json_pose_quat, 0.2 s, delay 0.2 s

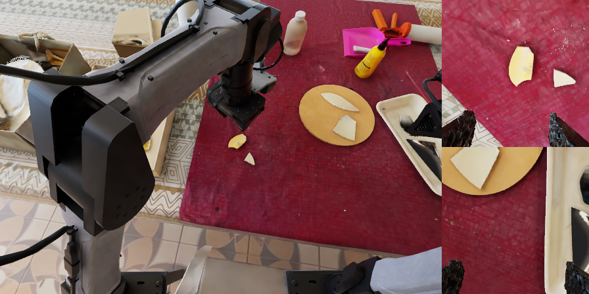R 303 -421 144, 18 12 -98, 20 -98 -8, 75. L 349 -24 108, 2 -5 -100, -70 -72 2, 55. Camera 61 10 552, 44 0 -90, -1 -100 0
{"right": {"position": [0.303, -0.421, 0.144], "rotation": [0.050, -0.989, -0.097, -0.098], "gripper": 0.075}, "left": {"position": [0.349, -0.024, 0.108], "rotation": [0.018, 0.927, -0.375, 0.018], "gripper": 0.055}}

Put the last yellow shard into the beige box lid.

{"right": {"position": [0.282, -0.320, 0.195], "rotation": [0.089, -0.979, -0.027, -0.182]}, "left": {"position": [0.353, -0.036, 0.072], "rotation": [0.001, 0.923, -0.384, -0.008], "gripper": 0.054}}
